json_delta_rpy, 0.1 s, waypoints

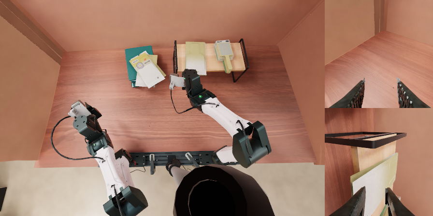R 440 -87 205, 88 4 -47, 47 -1 88, 24. L 256 429 223, 78 56 -28, 58 -81 0, 39. Camera 16 35 900, 31 1 -95, -2 -100 -2

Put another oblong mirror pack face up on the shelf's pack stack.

{"right": {"position": {"x": -25.3, "y": 95.7, "z": -7.8}, "rotation": {"roll": -1.5, "pitch": -5.2, "yaw": 25.0}, "grip": 0.36}, "left": {"position": {"x": 0.9, "y": -0.3, "z": -0.8}, "rotation": {"roll": 0.2, "pitch": -0.3, "yaw": 0.0}}}
